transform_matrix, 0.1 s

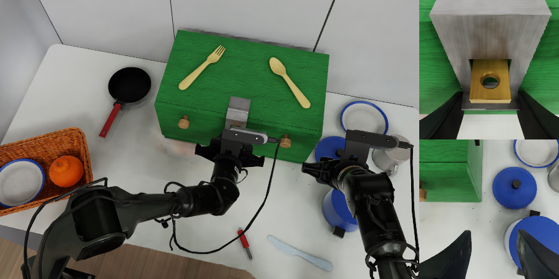R 350 -261 230, 53 -1 -85, -1 -100 0, 45. L 416 -28 140, 85 -1 -53, -1 -100 0, 50. Camera 12 -48 990, 42 8 -91, 20 -98 0
right matrix: 0.849 -0.007 0.529 0.350 -0.005 -1.000 -0.006 -0.261 0.529 0.002 -0.849 0.230; gripper: 0.045
left matrix: 0.534 -0.008 0.845 0.416 -0.007 -1.000 -0.005 -0.028 0.845 -0.003 -0.534 0.140; gripper: 0.050

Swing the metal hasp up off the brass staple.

left matrix: 0.586 -0.007 0.810 0.396 -0.006 -1.000 -0.004 -0.028 0.810 -0.003 -0.586 0.155; gripper: 0.046
